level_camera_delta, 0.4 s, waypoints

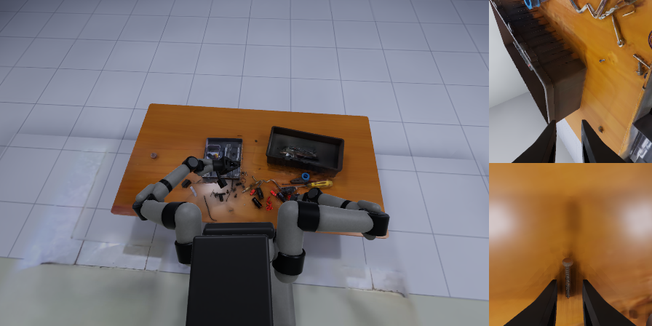R 232 1249 409, 0 100 -1, -91 0 41, 18. L -67 1126 605, 85 48 21, -51 86 8, 18. Camera 1261, -2 87 48, 100 2 0

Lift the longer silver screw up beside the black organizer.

R501500501500500500482 L500500500
